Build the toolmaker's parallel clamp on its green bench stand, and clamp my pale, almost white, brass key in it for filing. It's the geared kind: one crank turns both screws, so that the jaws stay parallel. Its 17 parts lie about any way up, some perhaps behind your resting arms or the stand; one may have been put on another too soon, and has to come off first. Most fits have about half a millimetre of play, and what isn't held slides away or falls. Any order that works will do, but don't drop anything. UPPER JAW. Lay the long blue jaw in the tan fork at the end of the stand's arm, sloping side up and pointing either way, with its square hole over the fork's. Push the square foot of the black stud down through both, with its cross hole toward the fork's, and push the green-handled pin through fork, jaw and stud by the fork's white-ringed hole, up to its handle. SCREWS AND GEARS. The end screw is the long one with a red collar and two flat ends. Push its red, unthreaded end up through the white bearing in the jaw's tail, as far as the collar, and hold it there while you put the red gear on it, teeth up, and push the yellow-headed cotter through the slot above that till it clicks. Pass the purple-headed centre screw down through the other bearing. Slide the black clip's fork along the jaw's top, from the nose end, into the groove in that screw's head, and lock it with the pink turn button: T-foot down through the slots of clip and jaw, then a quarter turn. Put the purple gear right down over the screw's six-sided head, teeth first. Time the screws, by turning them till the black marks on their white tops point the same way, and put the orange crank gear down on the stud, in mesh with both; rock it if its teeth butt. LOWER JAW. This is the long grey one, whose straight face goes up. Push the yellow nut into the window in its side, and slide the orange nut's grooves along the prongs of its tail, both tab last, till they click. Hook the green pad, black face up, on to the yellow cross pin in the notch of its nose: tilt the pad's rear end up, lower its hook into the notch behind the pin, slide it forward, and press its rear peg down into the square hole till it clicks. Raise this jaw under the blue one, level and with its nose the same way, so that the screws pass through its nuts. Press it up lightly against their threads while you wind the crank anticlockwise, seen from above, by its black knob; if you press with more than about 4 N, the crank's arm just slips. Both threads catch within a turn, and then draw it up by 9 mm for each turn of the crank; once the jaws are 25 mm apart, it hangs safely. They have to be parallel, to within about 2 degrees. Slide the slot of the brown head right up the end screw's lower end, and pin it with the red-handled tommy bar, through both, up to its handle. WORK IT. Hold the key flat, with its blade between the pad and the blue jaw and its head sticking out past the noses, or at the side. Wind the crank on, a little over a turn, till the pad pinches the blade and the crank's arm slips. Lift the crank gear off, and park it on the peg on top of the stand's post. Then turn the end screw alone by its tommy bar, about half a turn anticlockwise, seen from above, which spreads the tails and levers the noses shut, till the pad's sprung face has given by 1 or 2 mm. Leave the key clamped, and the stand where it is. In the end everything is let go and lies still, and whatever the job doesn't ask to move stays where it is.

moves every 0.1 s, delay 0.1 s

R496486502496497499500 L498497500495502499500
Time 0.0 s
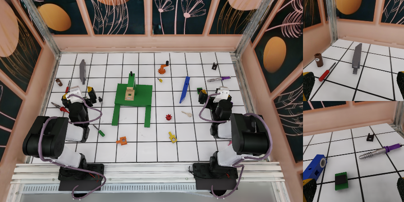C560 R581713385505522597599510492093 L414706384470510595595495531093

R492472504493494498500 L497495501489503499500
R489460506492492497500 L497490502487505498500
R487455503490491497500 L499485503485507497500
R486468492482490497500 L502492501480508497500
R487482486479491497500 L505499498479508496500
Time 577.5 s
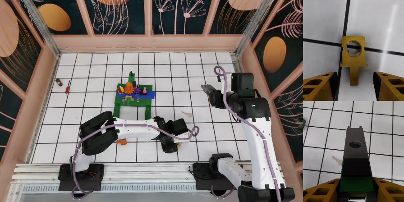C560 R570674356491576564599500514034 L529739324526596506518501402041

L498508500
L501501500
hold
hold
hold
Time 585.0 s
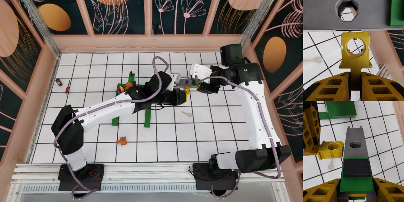C560 R552667365458580542525466591034 L542683359579553529561433458010

L504511499
L504510498
L504510499
L503509500
L502506500
L501502500
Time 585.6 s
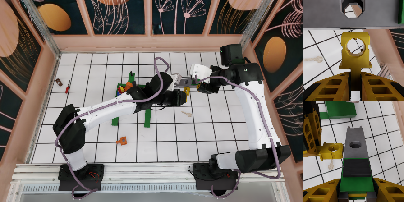C560 R552667365458580542525466591034 L542686359579555528561433458010

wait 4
L499500502
L499500505500499500492
L499500505
L500499506
L500497506
L500496507
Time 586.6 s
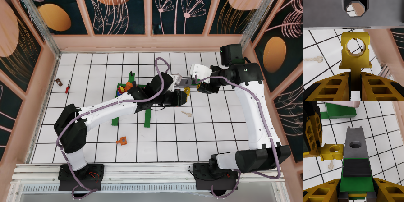C560 R552667365458580542525466591034 L543686360579555528562433458010

L500497507
L499499506
L498500506
L497499505
L497499505
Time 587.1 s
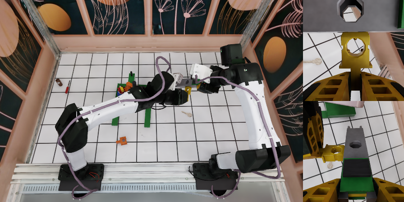C560 R552667366459581542525465590034 L544685360579554529561433458010

L497499505
L497499505
L496499505
L496500504
R499501498 L497500503
R499501498 L497501502
R499501498 L498500502
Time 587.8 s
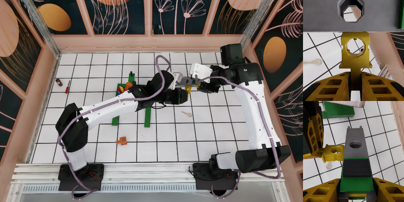C560 R552666366459580543525464590034 L544685361579554528561433458010

R499501498 L498500501
R499501498 L499500501
R499501498 L499500501
L501500498
L501501498
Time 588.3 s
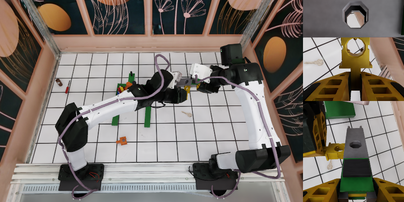C560 R552666366458580542525465590034 L543685362579554528561433459010

L501501498
L501501498
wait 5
R500501498499500500490 L500499501501499500492
R500502496498500500490 L499497503
R500503493497500500490 L499495505502498499492
R500504492496499500490 L499493506503498499492
R500505490495499500490 L500492506503498498492
R500505490495499500490 L500490507504498498492
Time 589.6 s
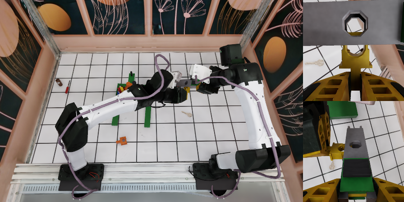C560 R551667365457581540524467591034 L543685362579554529562433459010

R500505489495499500490 L500488508504497497492
R500506489494499500490 L500487509505497497492
R499506488494499500490 L500485511505497497492
R499507485493499500490 L500484512506496496492
R499508483492499500490 L500482514506496496492
R498509481491498500490 L500480515507495495492
R498510479490498501490 L500478517508495495492
R498511477489498501490 L500476518508495494492
R497513475487498501490 L500475520509494494492
R497513473486498501490 L500473521509494494492
R497515470485497501490 L500471523510493493492
R496515468484497501490 L500469524510493493492
R496517466483497501490 L500468526511492492492
R496518464482497501490 L500466527512492492492
R495519462481496502490 L500464529512491491492
R495520460480496502490 L500463530513491491492
R495520460480496502490 L500461532513491491492
R495520460480496502490 L500459533514490490492
R495520460480496502490 L500459533514490490492
R495520460480496502490 L500459533514490490492
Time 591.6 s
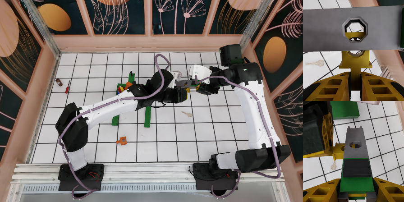C560 R551667364457581540524468592034 L543685362578555529562433459010

R495520460480496502490 L500459533514490490492
R495520460480496502490 L500459533514490490492
R495520460480496502490 L500460533514490490492
R495520460480496502490 L500460532514490490492
R495520460480496502490 L500460532514490490492
R495520459480496502490 L500460532514490490492
R495521457479496502490 L499459534514490489492
R494521455477496502490 L498457536514489489492
R494522453476495502490 L498456538514489489492
R493522450475495502490 L497454539514488488492
R493523448474495502490 L496453541515488488492
R493523446473494502490 L496452543515487487492
R492524443472494503490 L495450544515487487492
R492524441471494503490 L494449546515486487492
R491525439470494503490 L494448548515486486492
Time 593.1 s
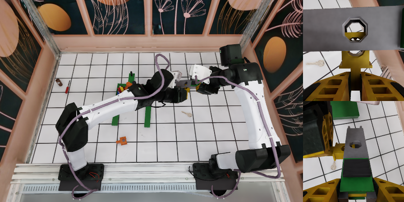C560 R551667364457581540524468592034 L543685362578555530562434459010

R491525437469493503490 L493446549515485486492
R491525437469493503490 L493446549516485485492
R491525437469493503490 L493446549516485485492
R491525437469493503490 L493447549516485485492
R491525437469493503490 L493447549516485485492
R491525437469493503490 L493447549516485485492
R491525437469493503490 L493447549516485485492
R491525437469493503490 L493447549516485485492
R491525437469493503490 L493446549516485485492
R491525437469493503490 L493447549516485485492
R491525437469493503490 L493447549516485485492
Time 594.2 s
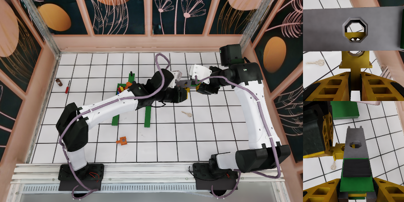C560 R551667364456581540524468592034 L543685363578555530563433460010

R493523444472495503490 L495453542514487487492
R497519454477497502490 L497460533512490489492
R498517461480498501490 L498466527510492491492
R498515467483499501490 L498471523508493492492
R499512473486499501490 L499476518507495493492
R500511479489500501490 L499482513505496495492
R500511478489500501490 L499482514505496495492
R501509483491500500490 L500486510504497496492
R501507487493501500490 L500490507502498496492
R502506490495501500490 L500492505502499497492
R502506490495501500490 L500492505502499497492
R502505493496501500490 L501495503501499498492
R502504495497501500490 L501497501500500498492
R503503498499502500490 L501499499499501499492
R503502500500502500490 L501501497
R503502501500502500490 L501503496498502500492
R503502501 L501503496
R503502500 L501503496
R503502500 L501502496
R503502500 L501502496
R503502500 L501502496
R503502500 L501502496
R503502500 L501503496
R503502500 L501502497
R502502500 L501502497
R502502500 L501502497
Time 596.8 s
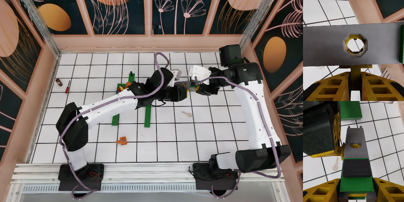C560 R550667363455581538522469592034 L543684364578555531562433460010

R502502500 L501502497
R502502500 L501502497
R502501500 L501501498
hold
hold
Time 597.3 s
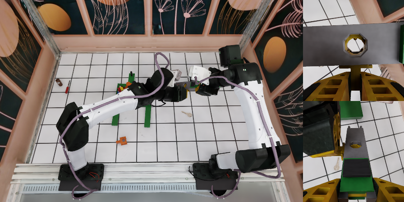C560 R550668363455581537523470593034 L543684364578555529562433460010

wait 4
R500500499 L499498503501499500492
R500501497499500500490 L497496506501498499492
R499502494497499500490 L497495507502497499492
R497503492496499500490 L497493509502497498492
R497504489495498500490 L497492510503496498492
R497505487494498500490 L497490511503496497492
R497506485492498500490 L496488513504495497492
R496506483491498500490 L496487515504495497492
R496506481491498501490 L496485516505494496492
R496507479490497501490 L496483518505494496492
R496508477489497501490 L495481519506493495492
R495509475487497501490 L495480521506493495492
R495510472486497501490 L495478523507492494492
R495510470485497501490 L495476524508492494492
R495511468484497501490 L495474526508491494492
R495512466483496501490 L494473527509491493492
R495513463482496502490 L494471529509490493492
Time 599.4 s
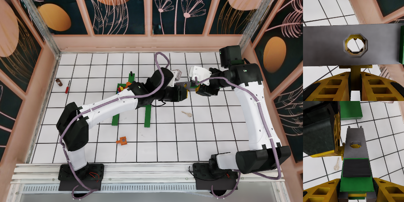C560 R550668363455581538523470592034 L543684363578555529562432460010

R495514461481496501490 L494470531510490492492
R494514459479496502490 L494468532510489492492
R494515457478496502490 L494466534511489491492
R494516454477496502490 L493465535512488491492
R494517452476495502490 L493463537512488490492
R493518450475495502490 L493461538513487490492
R493519448474495502490 L493460540513487490492
R493519445472495502490 L493458542514486489492
R493520443471495502490 L492456543514486489492
R492521441470494502490 L492455544515485488492
R492522439469494503490 L492454546515485488492
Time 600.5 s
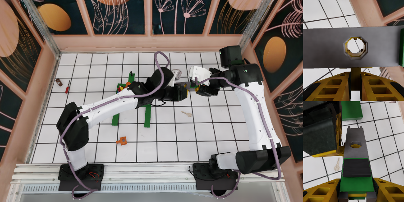C560 R550667362455581538523470592034 L543684364578555529562432461009

R492523437468494503490 L492452547516484487492
R492523434467494503490 L491450549517484487492
R491524432466494503490 L491449550517483487492
R491524432466494503490 L491448550517483487492
R491524433466494503490 L491449550517483487492
R491524433466493503490 L491449551518483486492
R491524433466493503490 L491449551518483486492
R491524433466493503490 L491449551518483487492
R491524433466493503490 L491449551518483487492
R491524433466493503490 L491449551518483486492
R491524433466493503490 L491449551518483487492
R491524433466493503490 L491449551518483487492
R491524433466493503490 L491449551518483487492
R491524433466493503490 L491449551518483486492
R491524433466493503490 L491449551518483486492
R491524433466493503490 L491449551518483487492
R500500500500500500490 L500500500500500500492
hold
R499501498 L499498503
R498502496 L499498504
R498502496 L499498504501499500514
R498502496 L499498504501499500514
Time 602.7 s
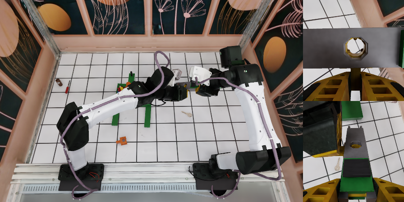C560 R550667362455581538524470592034 L543684363578556528563432462010

R498502496 L499499504501499500511
R499500497 L499503501
R499500497 L499503501
R499500497 L499503501
R499500498 L499503501
R500500498 L499503501
R500500498 L499503501
L499503501
L500502501
L500502501
L499502501
L499502500
L500502500
L500502501
L500502500
L500502500
L499502500
L499502500
L499502500
L499502501
L500502500
L500502500
L500502500
L500502500
hold
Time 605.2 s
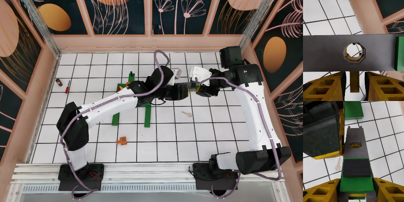C560 R550668362455581537524471593034 L543683364578555529563432462022

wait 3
R500501498500502501490 L488494494500502501500
R501502498500505501490 L475489488501503503500
R501503498500507501490 L468484485501504504500
R503505499501510501490 L465486478502509508500
R507508501501513500490 L464496473502514513500
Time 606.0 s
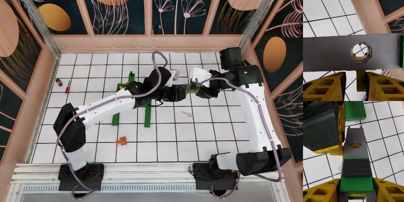C560 R550668359454581536526474593034 L539682363577556529564434460022

R512506504503519501490 L464512467501518518500
R515503508504525503490 L464520459500522521500
R516499511506528504490 L461522456499523521500
R516494517509529505490 L458519455498524519500
R513493522510524504490 L466510460497520514500
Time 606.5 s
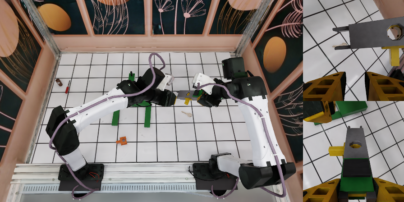C560 R553670352458582540544480588034 L527689358566571523570453446022

R513494524509523505490 L466509461496519512500
R514494525509523505490 L464511461496519512500
R514494524509522505490 L464511462495517511500
R516493524510523504490 L462511462495517512500
R517493524510523505490 L461512463495518512500
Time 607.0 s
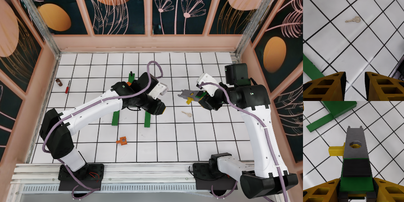C560 R555670351462580547562485577034 L515696351555582515568467434022

R517493524510523504490 L460513463495517511500
R518494525509523504490 L457514464495517512500
R517494525509524504490 L456515464495516512500
R518495525509524505490 L457514465496516512500
R519496525509524504490 L455516466496516513500
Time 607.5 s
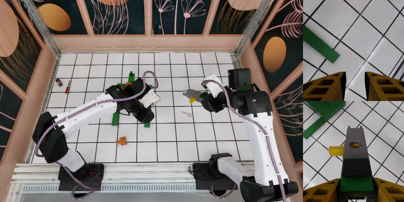C560 R558671350467579552577491563034 L502705344543590507561477424022

R520495525509524504490 L455516467496516513500
R520495525509524504490 L455516468496515513500
R521497525508524504490 L454516468496515513500
R522498524508525503490 L453517468496515514500
R521498524507524503490 L456515469496515513500
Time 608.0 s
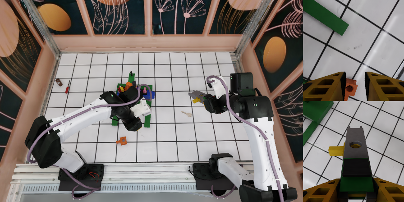C560 R562673349474580555589498545034 L487714338528596504551489415022

R522499524507524502490 L456516470496515513500
R522499524507524502490 L459514472497515513500
R522500523507522501490 L462512474496514512500
R519498523508519500490 L470507477496511509500
R516496523509514498490 L473505479495510508500
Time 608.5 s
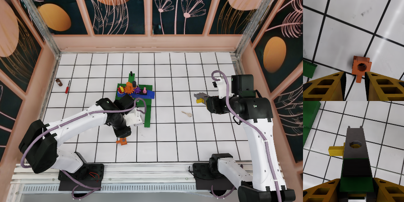C560 R566675349480581555596505527034 L474722334514599504538499408022

R513494523510511497490 L475504479495509507500
R512494524510509497490 L477503479495508506500
R512493523510508497490 L480502479495507505500
R511493523510508497490 L483500481495506504500
R510492523511507497490 L484500482495505504500
